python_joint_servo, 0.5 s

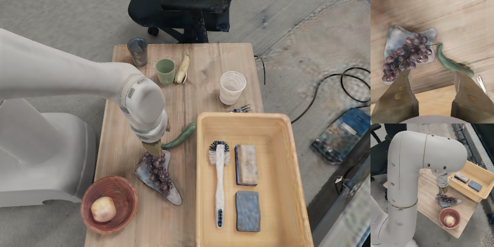R joints 15 24 16 119 -20 33 -112, 500 -124 109, 14 1 -99, 34 94 6, 87. Camera 549 -411 784, 3 45 -89, 100 -6 1
arm.servo_j([0.259, 0.416, 0.274, 2.070, -0.347, 0.571, -1.956])
arm.gripper.move(0.087)

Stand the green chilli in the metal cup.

arm.servo_j([0.230, 0.422, 0.314, 2.061, -0.415, 0.517, -2.262])
arm.gripper.move(0.066)
